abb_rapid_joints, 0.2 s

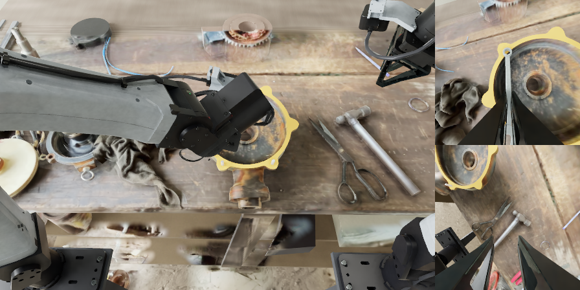R joints -4 93 92 -84 -14 -67, 305 -292 202, 10 23 -97, 90 -44 -2, 39. L joints -62 100 62 -24 -36 -39, 272 11 93, 70 -6 -71, -19 -97 -11, 10. Camera -93 -2 555, 56 2 -83, 2 -100 -1
T_ROB_R: MoveAbsJ [-3.8,93.5,92.2,-83.8,-13.7,-67.1], vmax, fine, tool0;
T_ROB_R: g_MoveTo 39.2;
T_ROB_L: MoveAbsJ [-61.6,99.7,61.7,-24.3,-36.0,-38.8], vmax, fine, tool0;
T_ROB_L: g_MoveTo 9.6;

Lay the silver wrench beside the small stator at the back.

T_ROB_R: g_MoveTo 39.5;
T_ROB_L: MoveAbsJ [-56.2,99.8,72.1,-29.0,-28.6,-28.8], vmax, fine, tool0;
T_ROB_L: g_MoveTo 0.0;
